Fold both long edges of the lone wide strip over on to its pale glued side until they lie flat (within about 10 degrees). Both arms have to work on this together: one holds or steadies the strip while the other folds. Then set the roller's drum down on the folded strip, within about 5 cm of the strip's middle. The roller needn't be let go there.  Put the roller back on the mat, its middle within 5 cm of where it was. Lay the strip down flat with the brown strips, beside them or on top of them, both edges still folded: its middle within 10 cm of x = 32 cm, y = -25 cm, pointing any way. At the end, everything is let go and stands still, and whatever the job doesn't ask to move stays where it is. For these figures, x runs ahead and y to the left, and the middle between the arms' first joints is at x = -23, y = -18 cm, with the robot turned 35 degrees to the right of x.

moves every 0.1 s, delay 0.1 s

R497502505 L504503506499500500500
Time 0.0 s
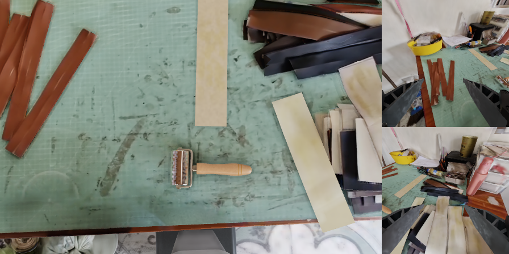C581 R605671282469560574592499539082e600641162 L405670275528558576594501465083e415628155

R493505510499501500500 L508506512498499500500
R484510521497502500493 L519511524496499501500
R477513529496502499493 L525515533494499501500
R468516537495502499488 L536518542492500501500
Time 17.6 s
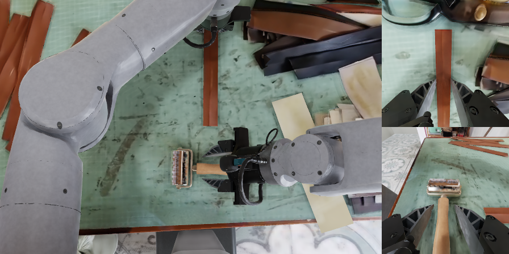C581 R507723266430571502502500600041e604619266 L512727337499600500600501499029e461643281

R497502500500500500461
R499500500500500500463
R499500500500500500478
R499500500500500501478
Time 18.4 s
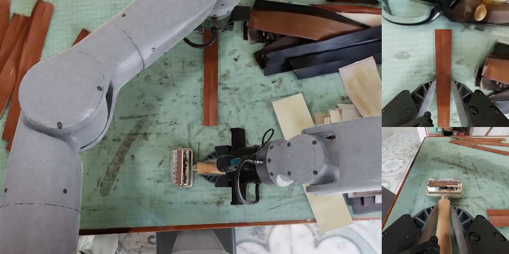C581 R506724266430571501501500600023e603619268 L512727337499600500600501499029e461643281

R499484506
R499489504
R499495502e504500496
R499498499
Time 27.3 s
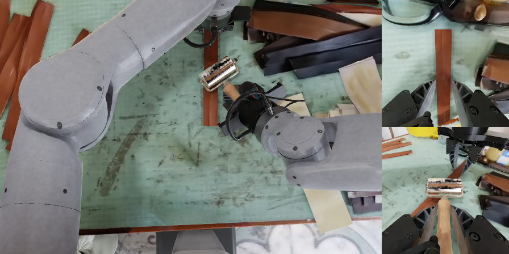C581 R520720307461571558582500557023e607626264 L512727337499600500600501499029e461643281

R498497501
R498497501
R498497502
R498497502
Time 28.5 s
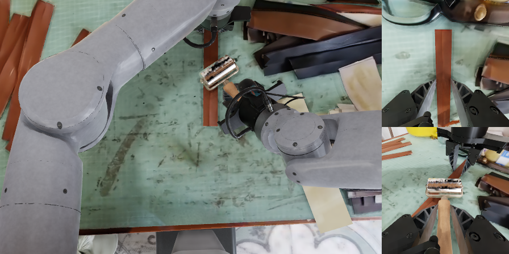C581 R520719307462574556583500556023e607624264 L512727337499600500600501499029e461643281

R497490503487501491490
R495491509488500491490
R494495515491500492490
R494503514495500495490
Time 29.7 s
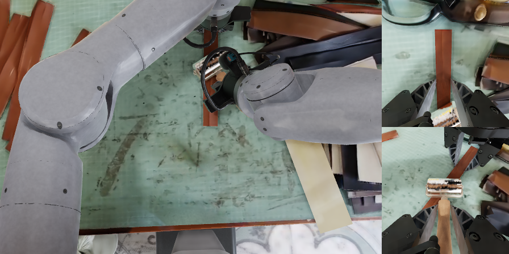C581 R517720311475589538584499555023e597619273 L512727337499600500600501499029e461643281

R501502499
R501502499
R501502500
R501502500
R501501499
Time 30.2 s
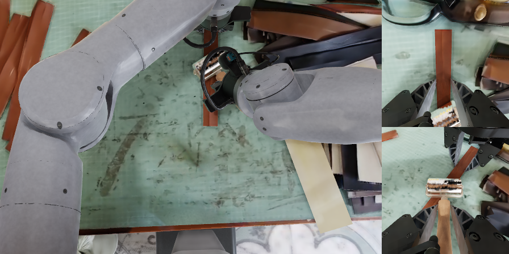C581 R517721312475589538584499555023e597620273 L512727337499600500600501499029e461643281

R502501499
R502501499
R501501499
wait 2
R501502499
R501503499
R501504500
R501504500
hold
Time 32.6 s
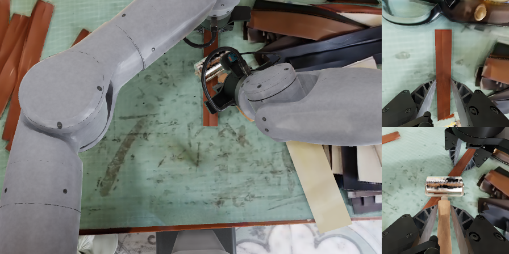C581 R518716309476590537583499555023e599617271 L512727337499600500600501499029e460643281

R492479479502488503490 L492491497500501500490
R489486473502483504490 L485487498501502501490
R490495465502478504490 L472485500501505500490
R490499462502475505490 L463486499501509500490
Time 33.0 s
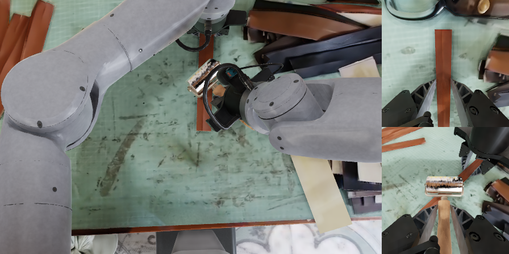C581 R514710300465587534570500571023e604614266 L508725334499600499600501495029e454642281

R490502458501474505490 L448491501501512500490
R490502459502474505490 L442494501502514500490
R490502459502474505490 L436496501501514501490e452484489
R490502460501475504490 L437496500501515500490e462458492
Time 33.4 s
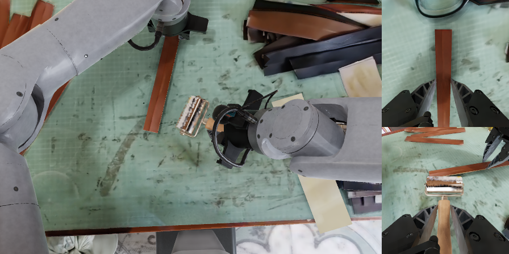C581 R510711284449584520537501593023e608615261 L489723332500600499597500476029e436638279

R491504464501478504490e502505499 L437496502502514501490
R491506467501480504490e499507503 L433496502502515503490
R493513473500486503490 L441499502501512503490e486464492
R495518481500491501490 L451503502501508503490e488481493
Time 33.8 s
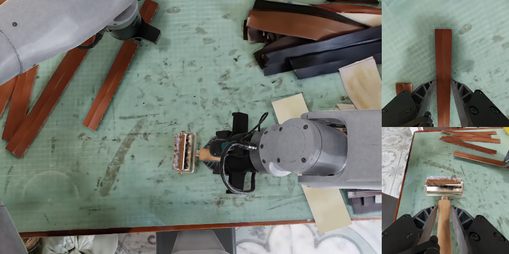C581 R507713271441580505507500600023e609616262 L467724331501600500590499456029e426624276

R497521487499495500490 L470505503501504502490
R498521491 L484505502
R499518494 L494503503
R498514495 L496502503e508488503
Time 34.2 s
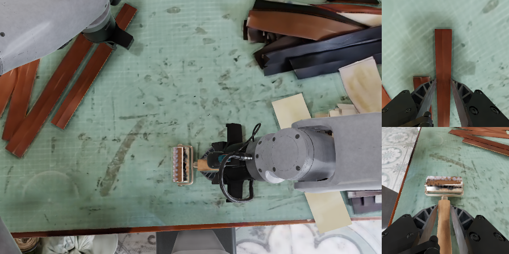C581 R506721267441580501501500600023e605620266 L457726330499600499587501451029e423620275

R498508496 L498500504e512484504
R498504497e501507499 L498499504
R498501498e502505498 L498499504
R499499498 L498499503
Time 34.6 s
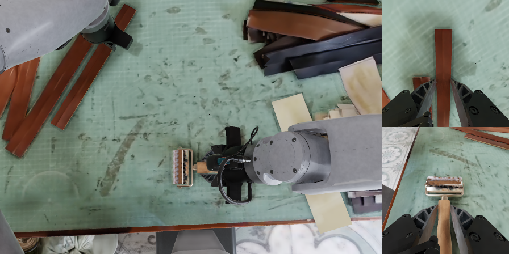C581 R506725267441580501501500600023e604623267 L457727330499600499588500452029e426617276

R500499498 L498499503
R499499498 L498499504
R499499498 L498499504
R499499498 L498499503
R499499498 L498499503
L498499503
L498499503
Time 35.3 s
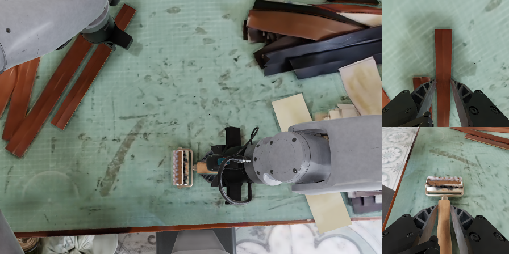C581 R506725266441580501501500600023e605623266 L457727330499600499588500452029e426617276

L498499503
L498499503
L498499503
L498499503
R500500500500500501522 L499499502501501500514
R500500500500500501522 L499499501501501500510
R503499500500501500521 L498497502502500500508
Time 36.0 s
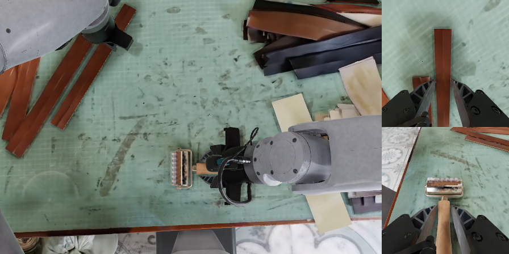C581 R506724266440580500501500600033e605623266 L457727330500600499587500451035e426616276

R504498500500501499506 L496494503e510484502
R508492501501500500507 L497484501e511474500
R512487501501500501505 L496475500
R516483502500501503500 L499466499
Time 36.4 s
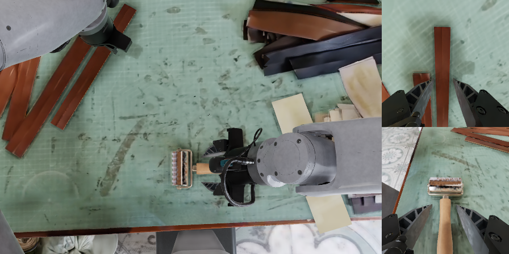C581 R508722265440580500501500600049e607622263 L457724329500600499587500452040e428611275

R517481503500501504500 L499463496
R514485505501502503500 L499469498e507469492
R509489504 L499477500e513472495
R505494502 L497486502
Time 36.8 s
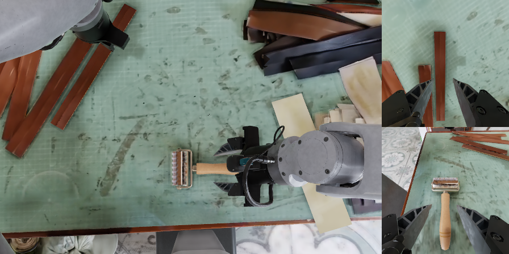C581 R513716265436577500501500600050e614618254 L457713326501600499588499452040e427602272

R502498502 L499493504
L500497503
L500497503
L500497504
L500496504
L500497503
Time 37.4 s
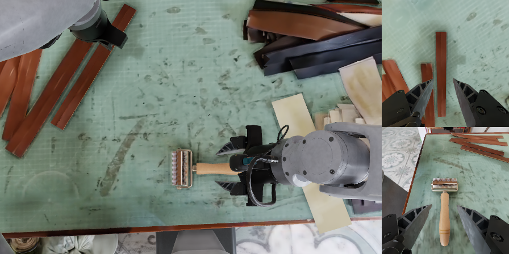C581 R514715266436577501502500600050e616618252 L456711326500600500587500451040e429598272

L500498502
hold
hold
hold
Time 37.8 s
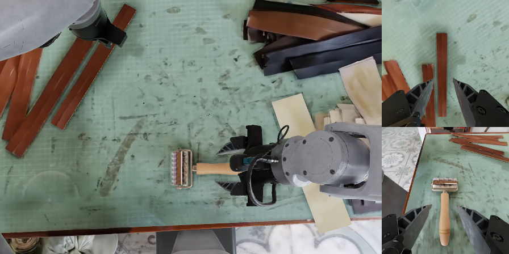C581 R514715266436577501502500600050e616618252 L456710326499600501587501451040e429598272

hold
hold
hold
hold
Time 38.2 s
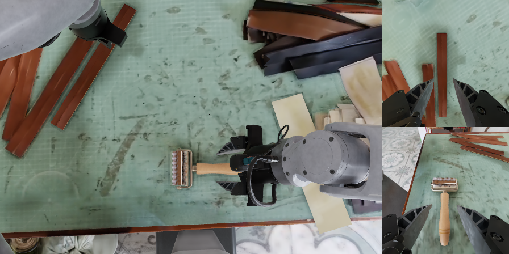C581 R514715266436577501502500600050e616618252 L456710327499600501587501451040e429598272

hold
hold
hold
hold
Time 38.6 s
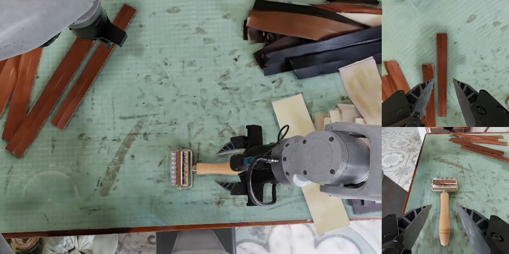C581 R514715266436577501502500600050e616618252 L456710327499600501587501451040e429598272

hold
hold
hold
hold
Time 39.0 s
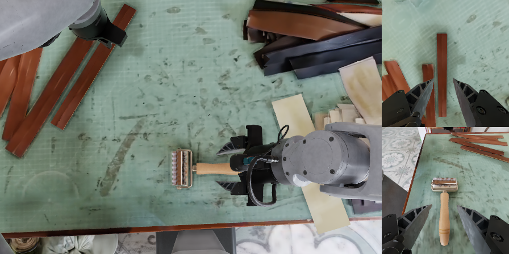C581 R514715266436577501502500600050e616618252 L456710327499600501587501451040e429598272

done
